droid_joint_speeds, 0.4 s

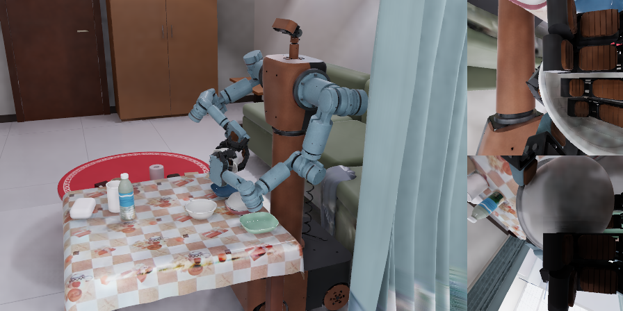R joints 156 -88 5 66 -60 61 -146, 307 7 213, 84 29 -45, 41 -89 20, 103, tips -70 -51 120, -103 -168 115, -78 -179 112, -14 -80 59, 5 -92 53. L joints -97 -104 -112 63 -70 -92 -150, 290 50 235, -97 -25 2, 23 -90 -38, 13, tips -72 82 101, -70 109 105, -42 104 95, -12 82 61, 8 92 55. Camera 905 1736 894, -32 -88 -34, -94 34 0

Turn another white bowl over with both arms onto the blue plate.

[-0.08, -0.07, 0.17, -0.10, -0.13, 0.15, 0.06, 0.61, 0.000, 0.000, 0.000, 0.000, 0.000, 0.000, 0.000, 0.000, 0.000, 0.000, 0.000, 0.000, 0.000, 0.000, 0.000, 0.01, 0.00, -0.01, -0.04, 0.00, 0.00, -0.03, 0.69, -0.003, -0.014, 0.013, -0.009, 0.022, 0.011, -0.032, 0.091, 0.043, 0.000, 0.000, 0.000, 0.000, 0.000, 0.000]
